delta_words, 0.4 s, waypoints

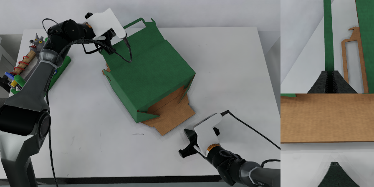R 148 829 233, -40 65 64, 85 1 53, 0. L -104 680 534, 44 71 55, 53 29 -80, 9. Camera 850, -1 91 42, 100 1 0

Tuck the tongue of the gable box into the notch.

R left 11 up 3 away 14 tipaway 2 ccw 1 tipleft 1 L close 9
